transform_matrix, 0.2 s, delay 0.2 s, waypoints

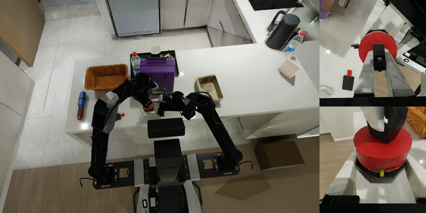R 349 68 120, 18 97 -16, 98 -19 -1, 68. L 349 69 185, 17 -29 -94, -84 -55 2, 14. Camera -141 27 1065, 46 -3 -89, -10 -100 -2
right matrix: 0.039 0.982 0.184 0.349 0.155 -0.188 0.970 0.068 0.987 -0.009 -0.160 0.120; gripper: 0.068
left matrix: 0.517 -0.838 0.174 0.349 -0.785 -0.545 -0.293 0.069 0.341 0.015 -0.940 0.185; gripper: 0.014

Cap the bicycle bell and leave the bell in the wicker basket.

right matrix: 0.045 0.982 0.183 0.348 0.158 -0.188 0.969 0.068 0.986 -0.015 -0.164 0.119; gripper: 0.027
left matrix: 0.521 -0.835 0.178 0.349 -0.781 -0.550 -0.295 0.067 0.344 0.015 -0.939 0.171; gripper: 0.000
